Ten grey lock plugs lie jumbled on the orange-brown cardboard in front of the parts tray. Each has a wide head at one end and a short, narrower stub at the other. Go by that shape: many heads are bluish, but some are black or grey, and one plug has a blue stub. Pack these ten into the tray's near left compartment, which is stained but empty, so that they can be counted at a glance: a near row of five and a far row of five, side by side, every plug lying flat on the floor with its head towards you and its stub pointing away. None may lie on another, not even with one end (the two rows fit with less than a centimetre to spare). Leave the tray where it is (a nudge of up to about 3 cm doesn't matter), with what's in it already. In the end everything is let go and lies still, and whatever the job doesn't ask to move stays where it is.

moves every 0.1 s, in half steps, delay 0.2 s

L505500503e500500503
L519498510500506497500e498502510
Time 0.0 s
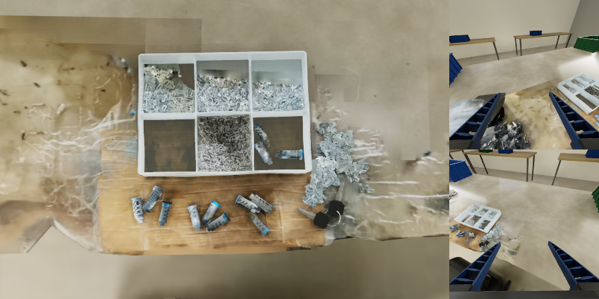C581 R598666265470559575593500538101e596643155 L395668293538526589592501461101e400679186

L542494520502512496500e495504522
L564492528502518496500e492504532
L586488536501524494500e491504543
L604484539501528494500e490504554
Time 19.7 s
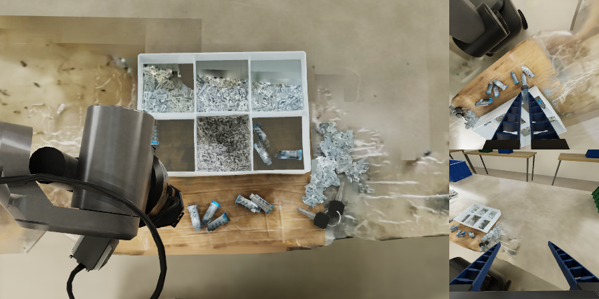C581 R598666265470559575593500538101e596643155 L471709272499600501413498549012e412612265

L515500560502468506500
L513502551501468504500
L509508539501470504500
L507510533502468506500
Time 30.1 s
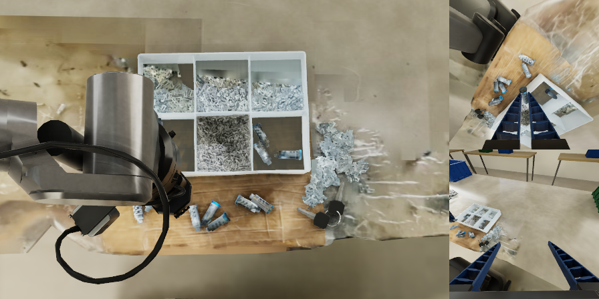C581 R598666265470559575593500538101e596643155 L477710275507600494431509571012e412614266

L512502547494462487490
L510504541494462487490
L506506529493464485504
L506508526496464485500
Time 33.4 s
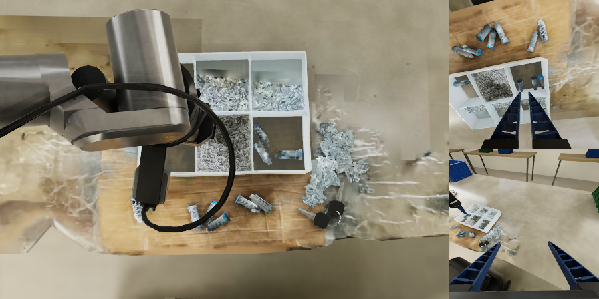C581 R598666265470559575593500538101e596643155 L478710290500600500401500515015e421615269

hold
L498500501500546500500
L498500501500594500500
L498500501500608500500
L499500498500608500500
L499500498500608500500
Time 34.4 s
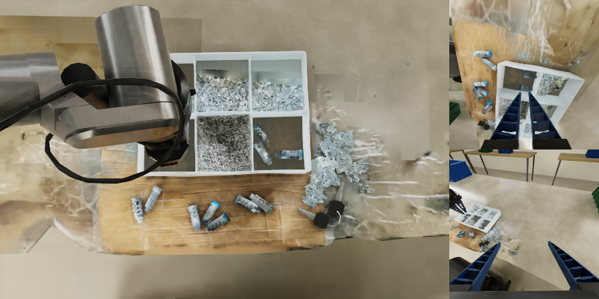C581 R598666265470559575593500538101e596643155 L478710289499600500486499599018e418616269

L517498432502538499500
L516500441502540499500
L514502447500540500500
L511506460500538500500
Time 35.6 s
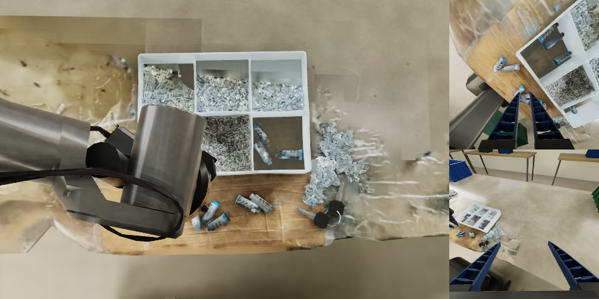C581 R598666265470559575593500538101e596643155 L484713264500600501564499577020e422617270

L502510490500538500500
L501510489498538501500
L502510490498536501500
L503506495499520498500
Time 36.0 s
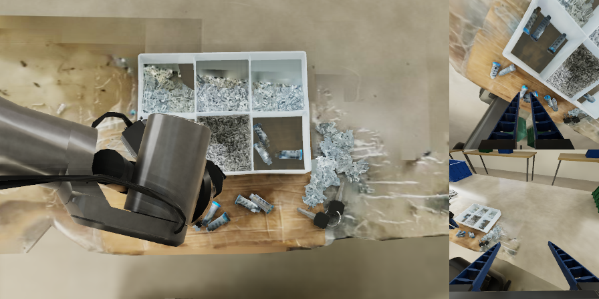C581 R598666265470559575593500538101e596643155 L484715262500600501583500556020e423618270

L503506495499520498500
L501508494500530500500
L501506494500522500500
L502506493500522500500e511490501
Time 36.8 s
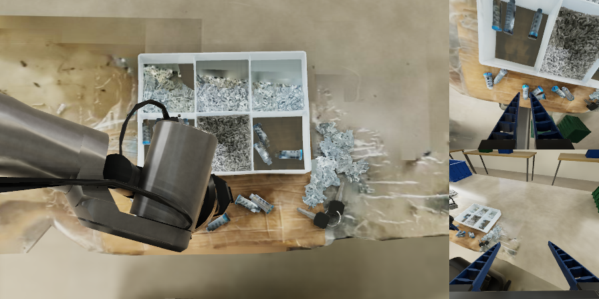C581 R598666265470559575593500538101e596643155 L485718260500600500597500523020e426617271

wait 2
L500510497
L500518497
L500520497
L500518500500496500500
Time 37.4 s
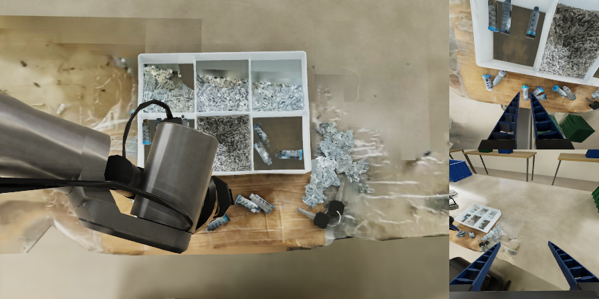C581 R598666265470559575593500538101e596643155 L485720260500600501598500522020e427618271

L500516500
L500514500
L502508499500500500488
L502504499500500500488
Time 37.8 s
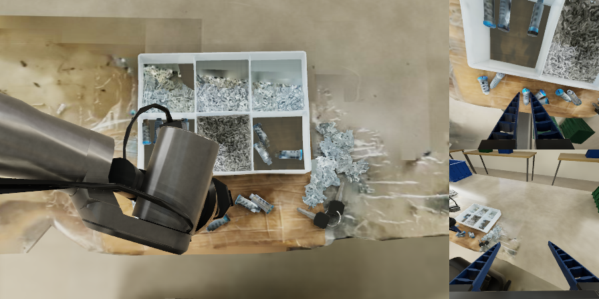C581 R598666265470559575593500538101e596643155 L485722260500600501597500523020e427620272

L500500500499500498494
hold
hold
hold
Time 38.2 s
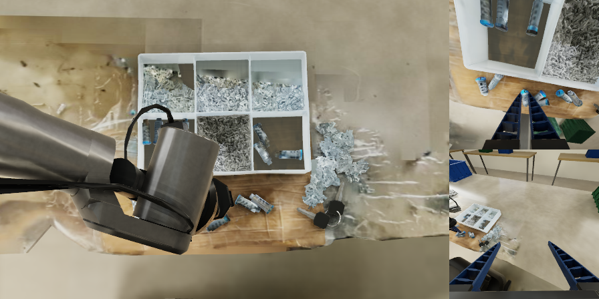C581 R598666265470559575593500538101e596643155 L485723260501600501597499523012e427620272

L500472503498496501504
L498444507500492500500
L498432523502482499490
L492434528502474499504
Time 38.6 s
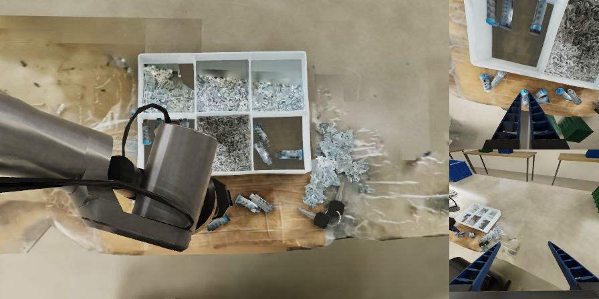C581 R598666265470559575593500538101e596643155 L484718261500600500597500526012e426618271

L495460522503484500500e488468492
L500486510
hold
hold
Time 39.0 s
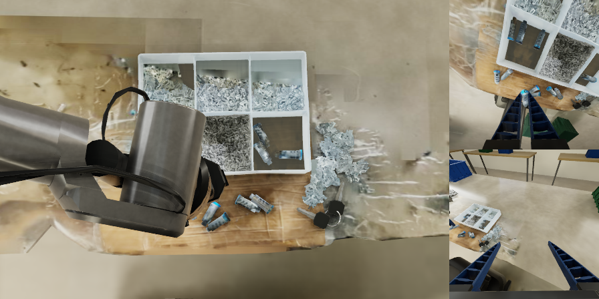C581 R598666265470559575593500538101e596643155 L483710264500600500593500536012e423611269

hold
L501500502500452500500
L500500500500404500500
L500500500500392500500
L498500501502394499500
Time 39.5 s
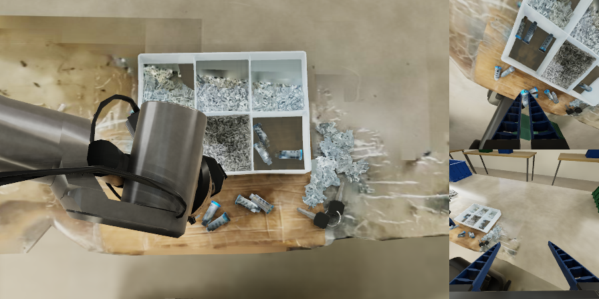C581 R598666265470559575593500538101e596643155 L484710264500600500566500575012e423611269

L498498501502394499500
L499498498500392500500
L500500500500392500500
L500500500500394500500
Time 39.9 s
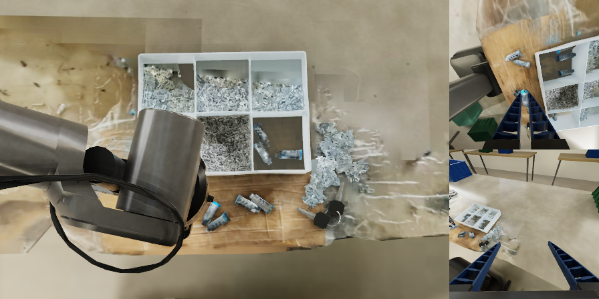C581 R598666265470559575593500538101e596643155 L483710265500600500499500600012e423611269

L499500498500394500500
L500500500501394502500
L492498528499428498500
L483498555498462494500e462514492
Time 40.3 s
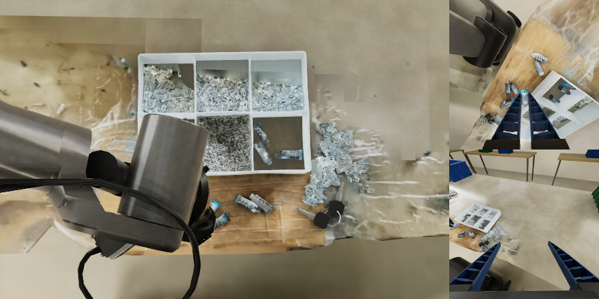C581 R598666265470559575593500538101e596643155 L483710265499600500426500567012e422611269

L477498570498466494500e456518490
L478500565496466495500
L483500558496466493500
L485502551498466491500
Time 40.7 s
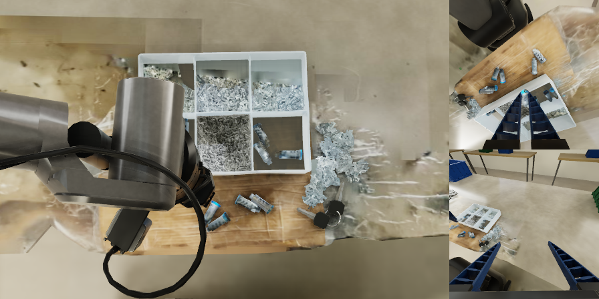C581 R598666265470559575593500538101e596643155 L479710276503600498411504546012e417613268

L489506540499466493500
L492508532499466493500
L495514525499466493500
L495518525499466493500
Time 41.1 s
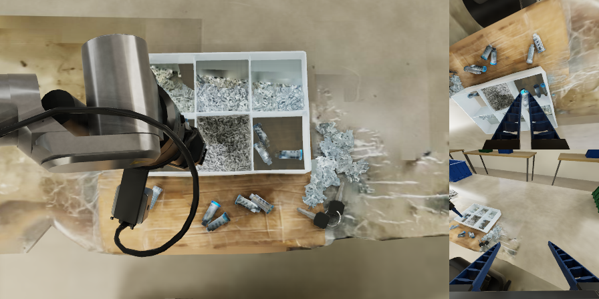C581 R598666265470559575593500538101e596643155 L477711285509600498403509522012e413615267

L497524518499474496500
L496526514500482497500
L498528507499492498500
L498528504
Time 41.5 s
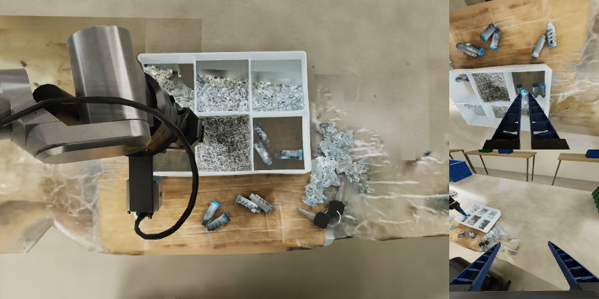C581 R598666265470559575593500538101e596643155 L477715289513599500401513503012e412618266

L500526503
L500522503
L504518502
L507514502
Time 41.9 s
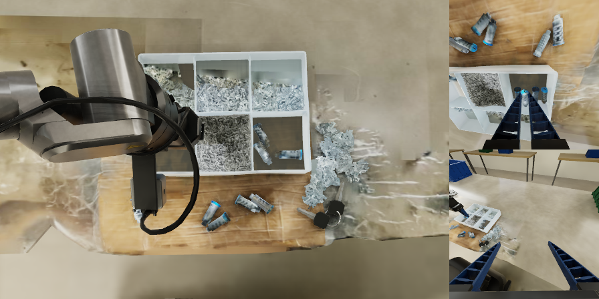C581 R598666265470559575593500538101e596643155 L477720290513599500401513502012e413621267

L511506501
L514502501
L511500501502500499514
L504498502
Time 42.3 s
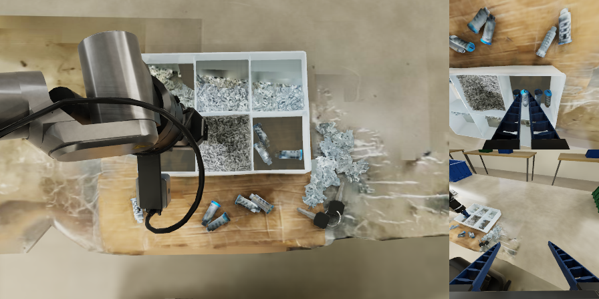C581 R598666265470559575593500538101e596643155 L479722290513599500401513502012e414622268

L500498500500502500496
L503498500500502500490
L503498500500500500494
hold
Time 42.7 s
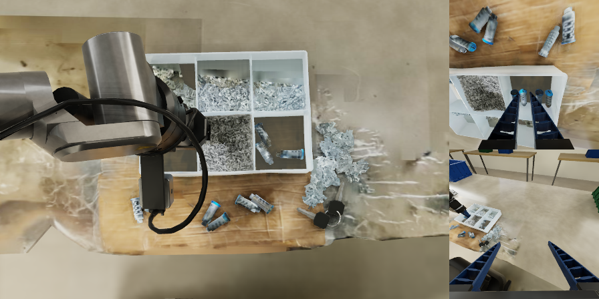C581 R598666265470559575593500538101e596643155 L479722290514599500401514502014e415622268

hold
hold
L497476500501500504500
L494452502501500507500
L493440504500500516500
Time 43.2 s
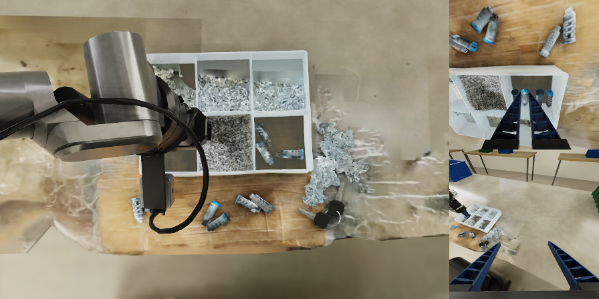C581 R598666265470559575593500538101e596643155 L479720290512599500401512502014e416620268

L485442504500500526500
L495464504501502517500
L501488504
hold
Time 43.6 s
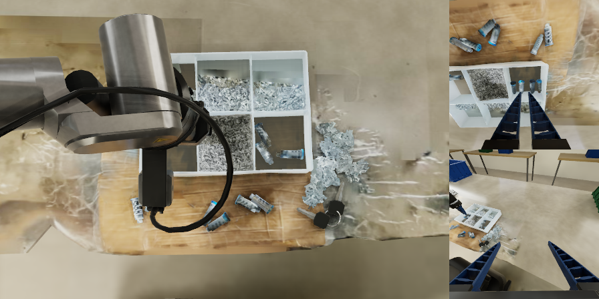C581 R598666265470559575593500538101e596643155 L477709290500600500400500502014e420615269

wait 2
L499500498499452498500
L499500498499404498500
L501500502500390500500
L501500502500392500500
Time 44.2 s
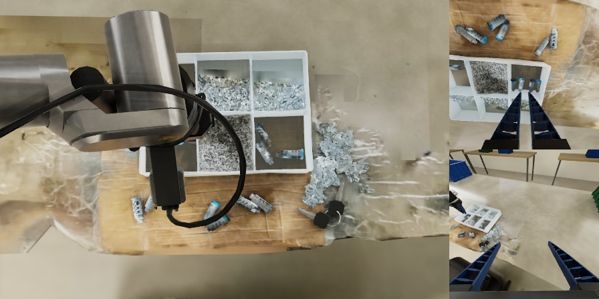C581 R598666265470559575593500538101e596643155 L476709290500600500406500467014e421614269

L494500474500424500508
L484500446500452500508
L478500435500462500505
L478500441500462500500
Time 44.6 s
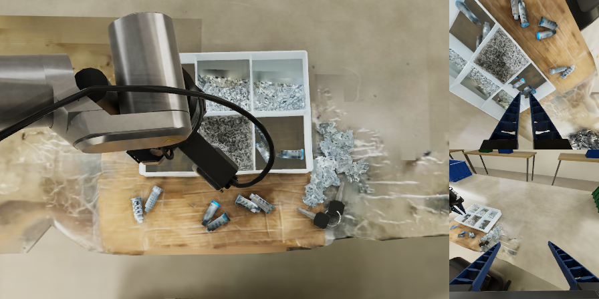C581 R598666265470559575593500538101e596643155 L475710284500600499441499419021e421612269

L482500450500462500500
L486500457500462500500
L489502468500462500500
L490504472500462500500
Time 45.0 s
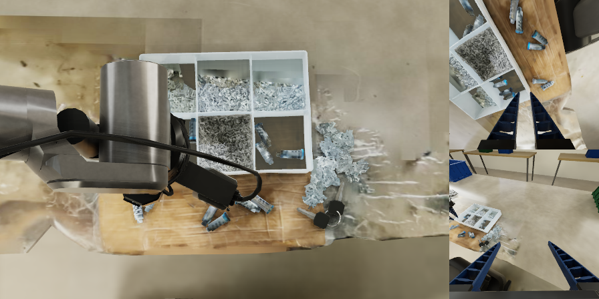C581 R598666265470559575593500538101e596643155 L472710274500600499467499405021e417610267

L491508476500462500500
L491510476500462500500
L492512481500462500500
L495514484500462500500
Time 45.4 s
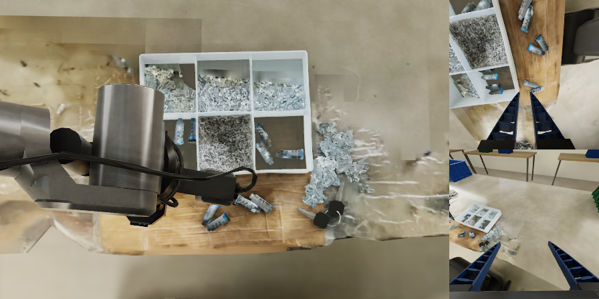C581 R598666265470559575593500538101e596643155 L470711269500600500496500400021e415610266

L497512490500462500500e490520500
L496512493500462500500e490520500
L499510493499460498500
L498510494500460500500
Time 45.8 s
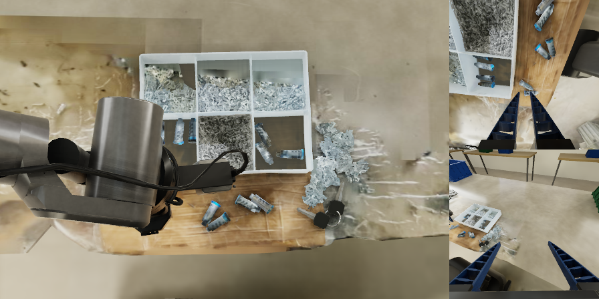C581 R598666265470559575593500538101e596643155 L469713266500600500525500403021e414612266

L499510496500460500500
L499512496500462500500
L499512496499462498500
L499512496499464498500
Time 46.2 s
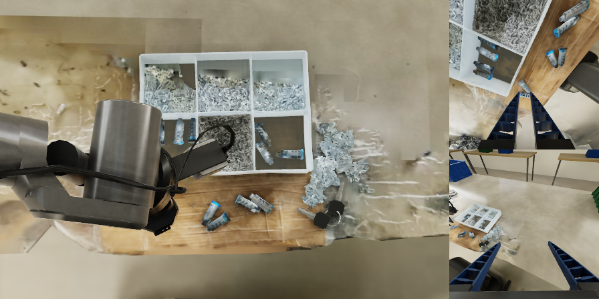C581 R598666265470559575593500538101e596643155 L469716265500600500555500416021e414614266

L500508500500478500500
L498508501500476500500
L500510500500466500500e492520499
L499508498500476500500e492520499
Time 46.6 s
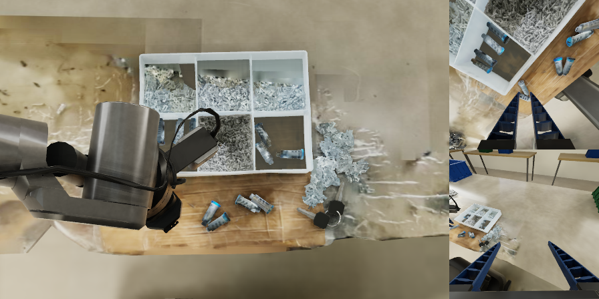C581 R598666265470559575593500538101e596643155 L469717265500600500569500428021e413616267

L500502500500492500500
hold
hold
hold
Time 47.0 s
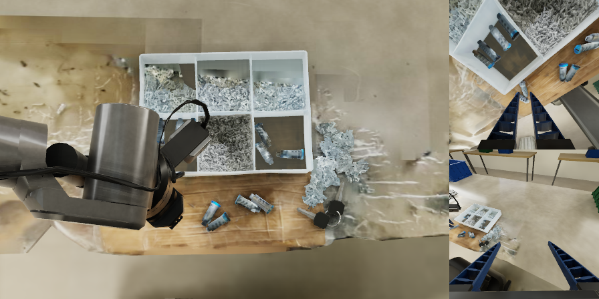C581 R598666265470559575593500538101e596643155 L469718265500600500576500435021e413618267

L501508502
L501518502
L500522500
L499518498
L499514498
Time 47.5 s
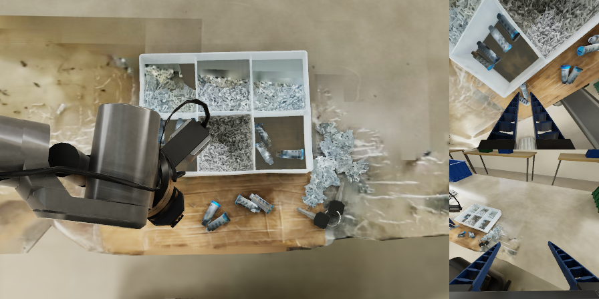C581 R598666265470559575593500538101e596643155 L469720265500600500576500435021e413619267

L500514497e494522499
L500510497500500500486e493518498
L503504497499500498486
L502500499500500500493
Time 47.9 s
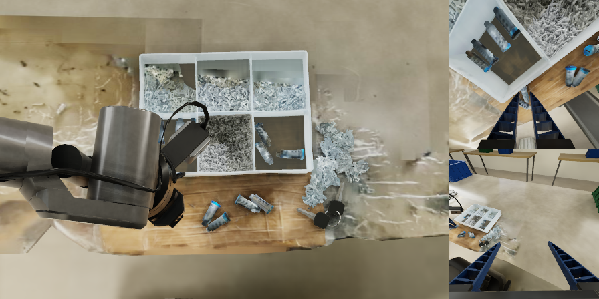C581 R598666265470559575593500538101e596643155 L469723265500600500576500435014e413622267

L500500500500500500495
L500500500500502500495
hold
L500474500
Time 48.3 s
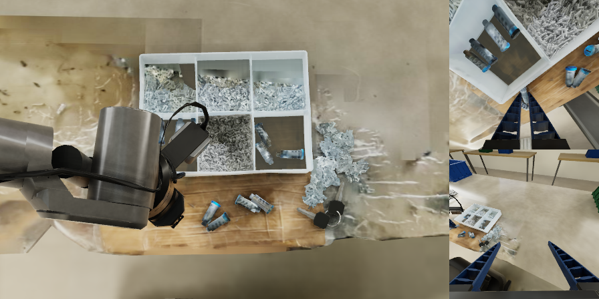C581 R598666265470559575593500538101e596643155 L469723265500600500576500435013e412622267

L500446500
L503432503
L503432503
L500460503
